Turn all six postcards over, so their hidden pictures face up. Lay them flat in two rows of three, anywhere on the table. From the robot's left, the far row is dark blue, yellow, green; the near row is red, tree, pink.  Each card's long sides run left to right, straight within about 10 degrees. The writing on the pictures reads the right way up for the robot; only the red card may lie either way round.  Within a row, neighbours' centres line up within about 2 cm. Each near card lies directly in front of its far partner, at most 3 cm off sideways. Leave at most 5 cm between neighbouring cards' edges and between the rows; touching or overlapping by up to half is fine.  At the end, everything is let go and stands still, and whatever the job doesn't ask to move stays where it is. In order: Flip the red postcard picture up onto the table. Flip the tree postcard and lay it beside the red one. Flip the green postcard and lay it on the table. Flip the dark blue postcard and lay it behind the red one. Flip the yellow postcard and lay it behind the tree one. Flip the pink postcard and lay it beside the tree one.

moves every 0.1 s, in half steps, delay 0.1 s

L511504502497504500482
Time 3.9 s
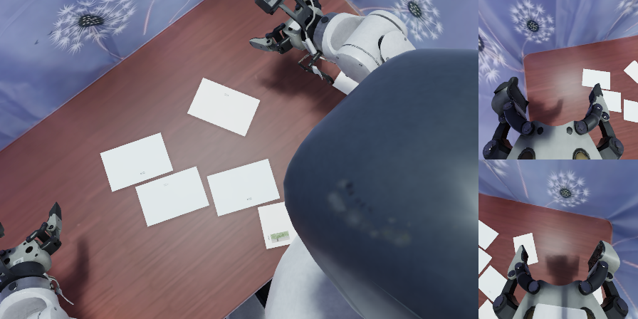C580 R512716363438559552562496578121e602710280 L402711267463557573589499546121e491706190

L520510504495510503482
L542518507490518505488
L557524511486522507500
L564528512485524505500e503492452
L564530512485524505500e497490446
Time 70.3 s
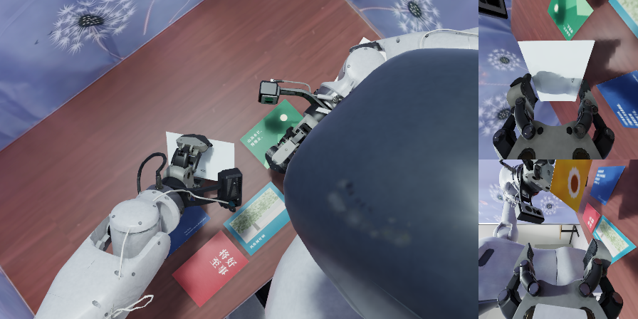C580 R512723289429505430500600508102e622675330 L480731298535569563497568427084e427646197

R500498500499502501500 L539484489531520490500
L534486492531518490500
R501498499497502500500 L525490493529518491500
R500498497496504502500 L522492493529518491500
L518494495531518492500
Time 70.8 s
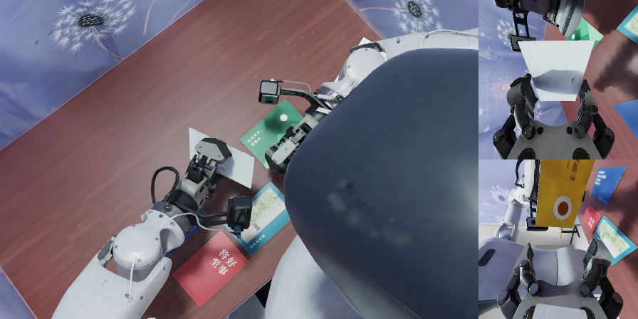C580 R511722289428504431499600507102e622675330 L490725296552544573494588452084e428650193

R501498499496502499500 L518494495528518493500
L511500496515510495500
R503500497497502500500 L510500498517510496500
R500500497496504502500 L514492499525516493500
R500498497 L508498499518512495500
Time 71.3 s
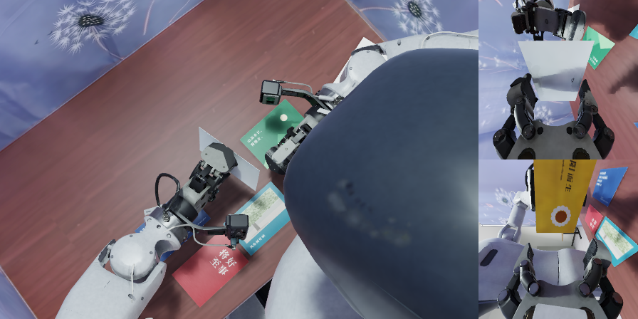C580 R511722289427502432499600504102e622676329 L494723295564523573495596474084e429655194

R500498497496502499500 L507498501520512496500e510530509
R500498500494504500500 L511492499529516494500e514540515
R500500500494504500500 L508496499528514493500
L508498499521512494500
L506498502510508498500
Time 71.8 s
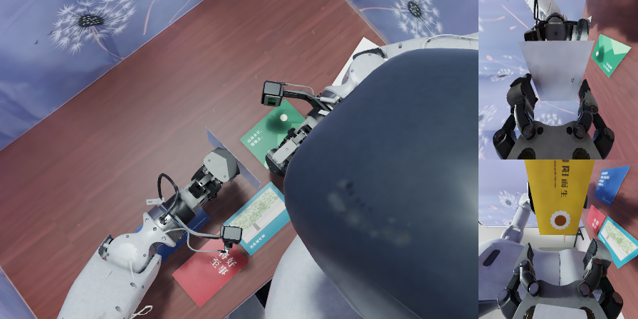C580 R511722289426500433499600502102e622676329 L496721294574504567498600496084e432662198

L502500504
Le504508496
Le502508494
hold
hold
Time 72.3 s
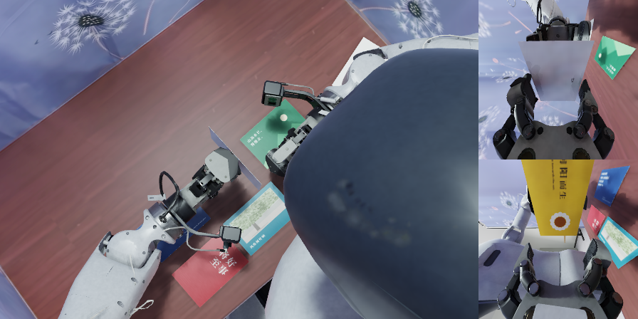C580 R511722289425500434499600501102e623676329 L497721295575501566499600499084e433665198

hold
hold
hold
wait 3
R491496492
R482494484
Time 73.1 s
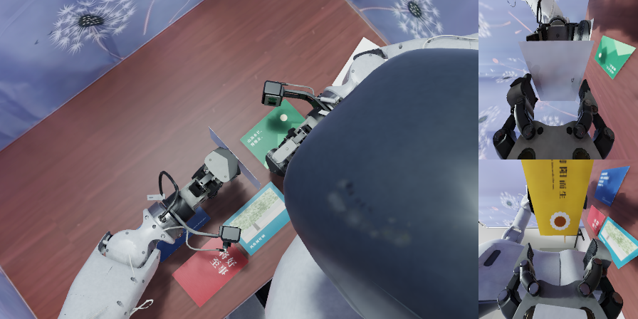C580 R511722289425500434499600501102e622676329 L497721295575501566499600499084e433665198

R477492477
R477492477
R475494477 Le506514487
R473496476 Le507516483
R480496480
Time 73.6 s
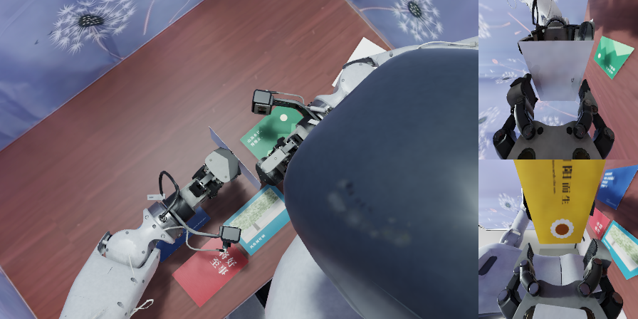C580 R505721284425500434499600501102e620679328 L497721295576502565499600499084e433666197

R486496485
R493498493500500500489
R496498496500500500489
R499498499500500500479
R499498499500500500485 Le506512487
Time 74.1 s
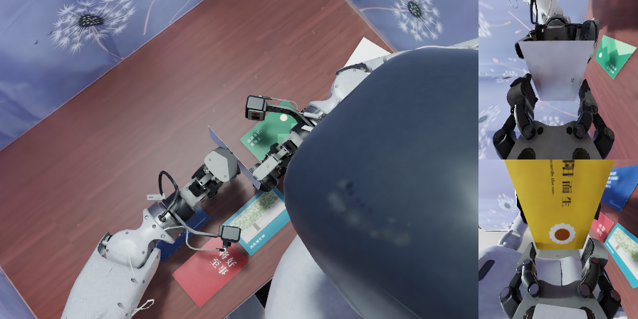C580 R503721281425500434499600500091e618681328 L497721295575501566499600499084e434667196

R499498499500500500489 Le508514485
R499498499500500500490
R500498500500500500490 L499502499500500500519
L499502499500500500519
R502500504 L491500492500500500514
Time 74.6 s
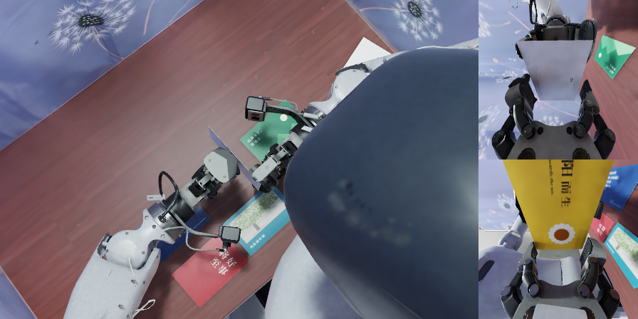C580 R503721281425500434500600500088e618681328 L497721295575501566499600499094e434668194

R505502507 L482498484
R508508515507494501490 L464500471
R511516523514490499490 L454502462499500501500e502494456
R506520529525486498490 L445508459496498504500e501490450
R503524527532480497490 L444506458495498506500
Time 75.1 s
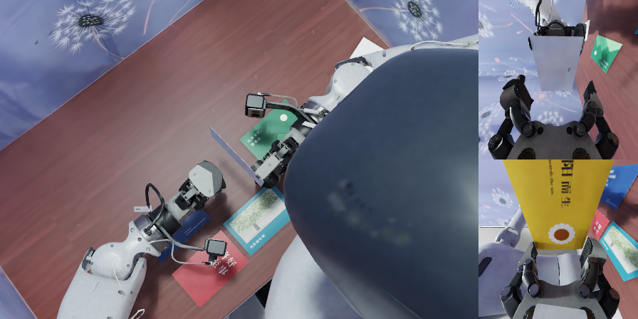C580 R505722283429504430499600507088e617680329 L490722288576503565498600498102e434666189

R497522527534478498490 L447506461495498506500
R493520523533478499490 L451504465496498507500
R493522520533478499490 L458504469496500507500
R494524519534478498490 L461504471495500506500e504492471
R493524517534478498490 L465504477495498506500e505494473
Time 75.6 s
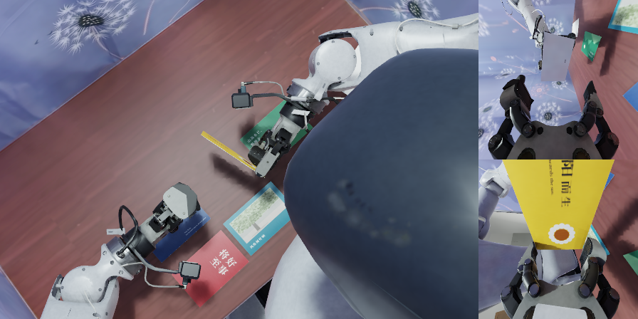C580 R505729288445528422497593536088e611678334 L478723278575510565492599493102e433661181

R491522516533476499490e466504508 L469504478495498506500
R492524515533476499490e465506506 L475504480495500506500
R490522515533478499490 L478502483496500504500
R491522513533478499490 L479500487498500506500
R492524512531478498490 L479502487495500506500
